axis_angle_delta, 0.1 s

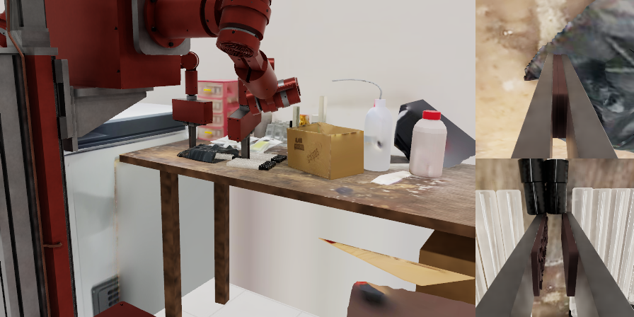R 508 -35 16, 24 14 -96, 95 15 26, 9. L 492 180 20, 0 0 -100, -13 -99 -1, 0. Camera -650 -827 335, 79 56 -23, 58 -81 0

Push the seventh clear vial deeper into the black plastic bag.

right position: -0.1 0.7 0.0; rotation: 0.99 0.15 0.04 0.8; gripper: 0.9
left position: 0.0 0.0 -0.3; rotation: -0.20 0.94 -0.26 0.5
